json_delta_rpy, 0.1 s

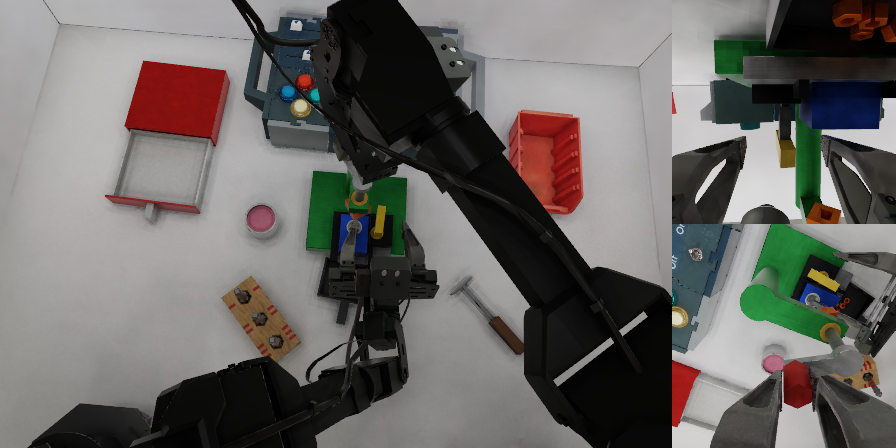R 404 16 271, 0 0 -100, -91 -42 0, 17. L 363 -43 82, 97 6 -26, -6 100 0, 67. Camera 154 16 774, 29 1 -96, 9 -100 1

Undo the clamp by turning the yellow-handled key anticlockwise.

{"right": {"grip": 0.00}, "left": {"position": {"x": 0.3, "y": -0.6, "z": 0.3}, "rotation": {"roll": 0.2, "pitch": 0.0, "yaw": -3.4}, "grip": 0.98}}
